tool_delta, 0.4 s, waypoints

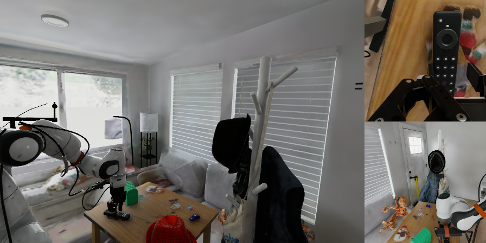R -336 621 911, -1 100 0, 28 1 96, 50. Camera 647, 0 12 99, 100 -3 0

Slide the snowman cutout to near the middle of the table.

R501499500501500500501
